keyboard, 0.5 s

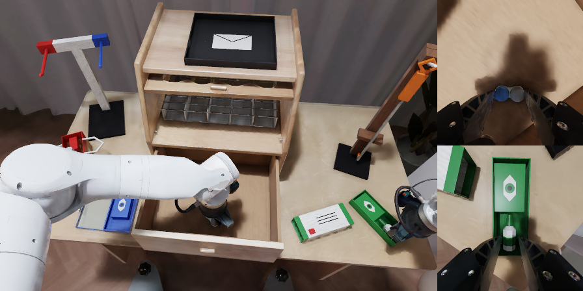R 502 800 244, -7 99 10, 84 0 54, 31. L -19 789 284, 0 100 0, 64 1 -77, 53. Camera 821, 0 83 56, 100 0 0

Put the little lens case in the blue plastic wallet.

R> x1 L> d1 r45 s1 x8
